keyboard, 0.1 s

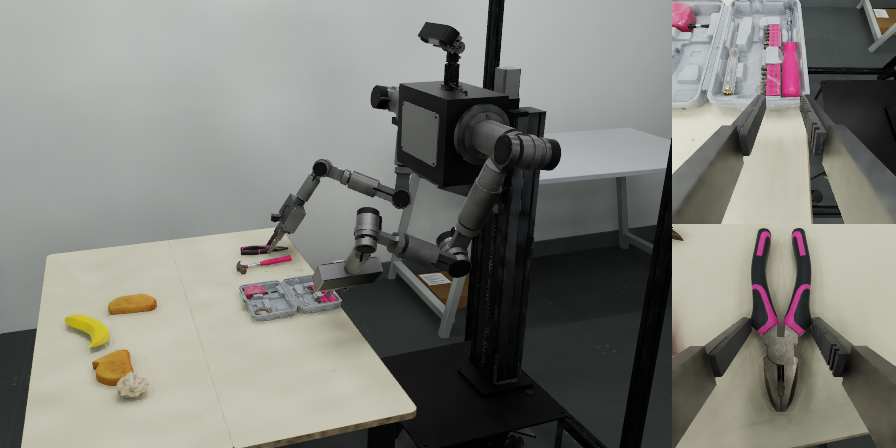R -217 853 2124, -55 83 -9, -15 1 99, 49. L -2 809 1679, -23 71 67, 94 -1 33, 28. Camera 872, 0 34 94, 100 0 0

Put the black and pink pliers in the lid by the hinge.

R> x13
